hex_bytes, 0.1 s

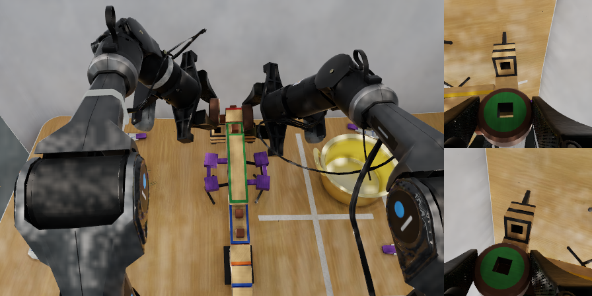R 56 501 452, -51 77 39, 3 47 -88, 51. L -24 474 444, 50 83 24, 1 -29 96, 51. Camera 661, 0 80 60, 100 0 0

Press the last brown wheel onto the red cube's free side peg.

8008008008067F37FA9D58008008007F57F57FB980
